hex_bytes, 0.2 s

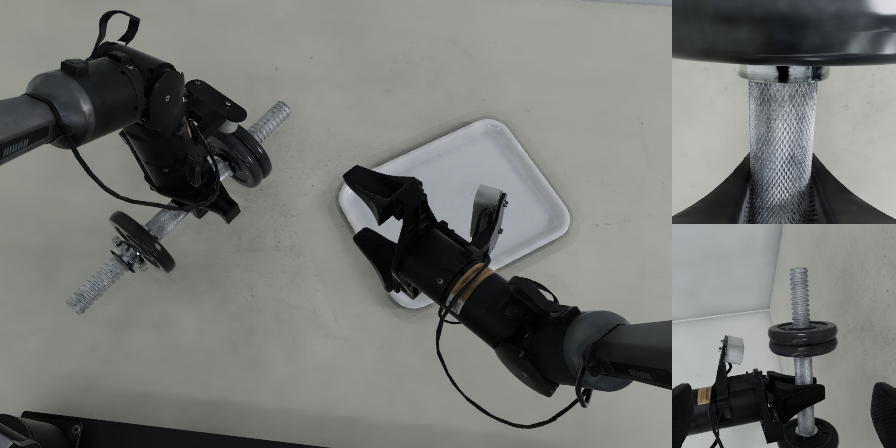R 30 560 256, -68 24 69, 11 97 -23, 100. L -173 637 306, 0 100 -2, 78 -1 -63, 23. Camera 708, 0 92 39, 100 0 0

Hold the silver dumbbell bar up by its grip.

8008008008007EC7FA0017FA80E84F7FD7E1642FFF
